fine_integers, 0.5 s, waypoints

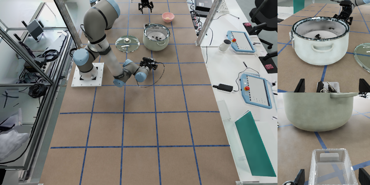R 532 -258 24, 30 84 -45, 94 -34 0, 88. L 513 271 150, 18 -87 -45, -98 -20 0, 88. Camera 429 -1113 1015, 0 48 -88, 100 0 0
53216,-25823,2419,-18506,-12985,-11299,8762,51255,27060,14976,17297,-14033,10609,8778

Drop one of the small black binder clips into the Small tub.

53191,-25861,2418,-18500,-12983,-11296,2418,51242,27052,14954,17298,-14023,10605,3252
